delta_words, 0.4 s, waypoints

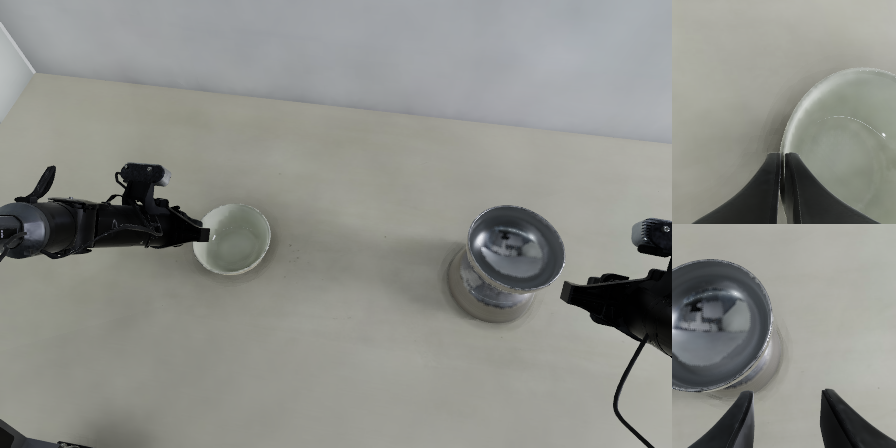R 320 509 208, 7 79 61, 98 6 -20, 35. L -233 665 384, 41 79 45, 90 -28 -33, 2. Camera 728, 0 86 50, 100 0 0

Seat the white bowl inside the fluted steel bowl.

R left 2 up 18 near 28 tipaway 9 cw 1 tipright 5 open 1 L close 2
